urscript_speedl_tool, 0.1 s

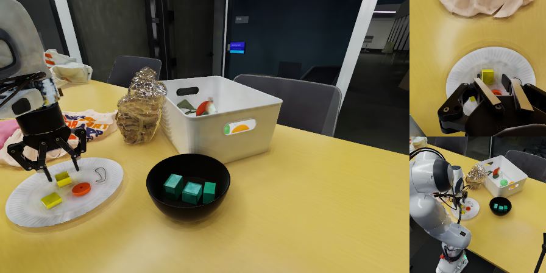R -335 300 386, 1 100 0, 76 -1 65, 52. Camera 332, 0 47 88, 100 -1 0

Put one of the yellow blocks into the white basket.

speedl(in_tool([0.000, 0.001, 0.014, 0.00, 0.00, 0.00]), a=5)
rq_move(104)
